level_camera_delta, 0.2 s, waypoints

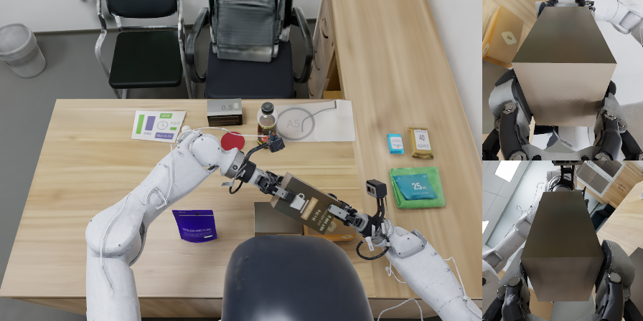R 209 937 355, -87 -34 37, -7 81 58, 77. L 104 912 376, 87 36 -35, 9 -80 -59, 70. Camera 1214, -2 89 46, 100 2 0

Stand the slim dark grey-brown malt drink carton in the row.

R500500500499500499459 L502501497500501500459
